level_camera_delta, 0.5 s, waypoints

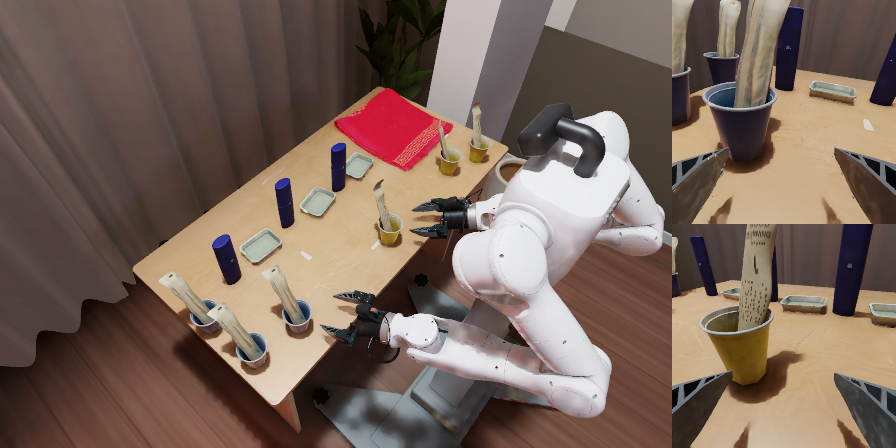R 235 1024 834, -93 31 18, 21 5 98, 81. L -16 1026 526, -86 29 41, 41 -8 91, 81. Camera 1082, 0 78 62, 100 0 0

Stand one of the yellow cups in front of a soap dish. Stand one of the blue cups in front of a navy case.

R505500462506490495500 L496504460489496498500
